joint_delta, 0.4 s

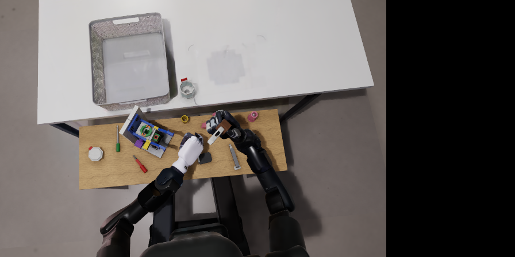R joints -23 -17 17 5 84 5 43, 373 -136 297, -20 -4 98, 86 47 19, 28, tips -55 89 160, -59 137 172, -48 91 112, -66 101 104, -85 106 97. L joints -23 11 -51 -4 122 -6 -18, 416 -41 -1, 79 7 -61, 24 -95 20, 38, tips -5 91 163, -6 153 170, 13 109 112, 26 107 111, 47 108 113. Camera 208 -24 1061, 22 -3 -97, -16 -99 -1

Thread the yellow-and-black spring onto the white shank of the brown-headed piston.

R500500500500500500500472t500500500m500500500 L418524455584533506553507t500500500i500500500
